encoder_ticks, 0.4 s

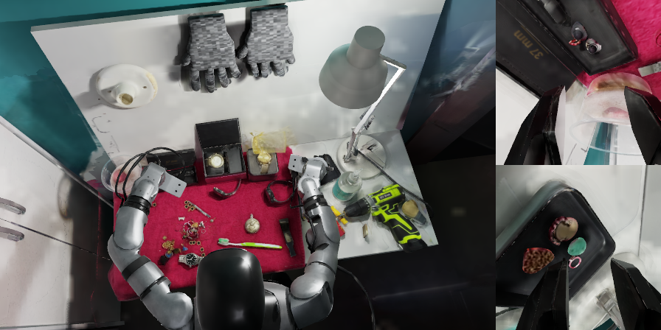R joints -56 -31 27 45 -50 34 54, 406 -289 33, 43 -36 -83, 81 -25 53, 30. L joints -98 55 -107 34 3 -5 -52, 403 231 84, 34 19 -92, -82 54 -19, 44. Camera 3 -24 1089, 38 -3 -93, -11 -99 -2
1406,1700,2356,2562,1479,2431,2663,30,937,2673,836,2434,2085,1991,1455,44

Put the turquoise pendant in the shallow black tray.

1485,1605,2395,2220,1403,2591,2875,45,937,2673,836,2434,2085,1991,1455,45
